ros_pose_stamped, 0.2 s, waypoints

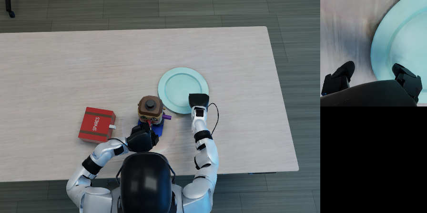R 383 -193 32, -8 -1 -100, 98 19 -8, 70, tips -13 42 132, -18 123 131, -47 40 57. L 261 15 138, 73 -14 -67, -19 -98 0, 31, tips 3 65 123, 3 104 129, 45 46 56. Camera 28 -32 1064, 34 -1 -94, -1 -100 1
right_pose: {position: {x: 0.3832, y: -0.1930, z: 0.0322}, orientation: {x: -0.635, y: -0.771, z: 0.031, w: 0.027}}
right_gripper: {position: 0.0697}
right_thumb: {thumb_x: -0.0127, thumb_y: 0.0420, thumb_z: 0.1318}
right_index: {index_x: -0.0175, index_y: 0.1225, index_z: 0.1306}
right_middle: {middle_x: -0.0472, middle_y: 0.0404, middle_z: 0.0571}
left_pose: {position: {x: 0.2605, y: 0.0149, z: 0.1380}, orientation: {x: 0.910, y: -0.089, z: 0.404, w: 0.037}}
left_gripper: {position: 0.0308}
left_thumb: {thumb_x: 0.0034, thumb_y: 0.0652, thumb_z: 0.1227}
left_index: {index_x: 0.0035, index_y: 0.1040, index_z: 0.1294}
left_middle: {middle_x: 0.0450, middle_y: 0.0463, middle_z: 0.0564}

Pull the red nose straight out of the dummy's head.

right_pose: {position: {x: 0.3822, y: -0.1913, z: 0.0246}, orientation: {x: -0.635, y: -0.771, z: 0.031, w: 0.029}}
right_gripper: {position: 0.0658}
right_thumb: {thumb_x: -0.0127, thumb_y: 0.0419, thumb_z: 0.1318}
left_pose: {position: {x: 0.2607, y: 0.0152, z: 0.1380}, orientation: {x: 0.910, y: -0.089, z: 0.404, w: 0.037}}
left_gripper: {position: 0.0269}
left_thumb: {thumb_x: 0.0035, thumb_y: 0.0644, thumb_z: 0.1229}
left_index: {index_x: 0.0037, index_y: 0.1048, index_z: 0.1295}
